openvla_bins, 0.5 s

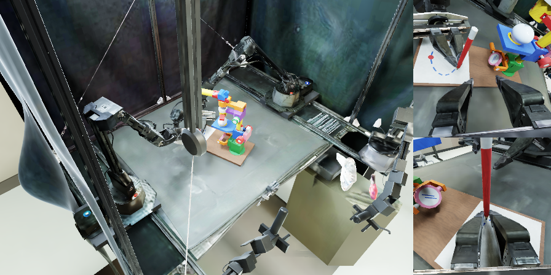R -33 -19 1406, -1 87 -50, -100 0 2, 7. L -40 -5 1301, 65 -9 75, 76 5 -65, 38. Camera 1017, 0 -71 -71

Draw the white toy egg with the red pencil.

134 126 131 128 128 128 0 128 128 128 128 128 128 161
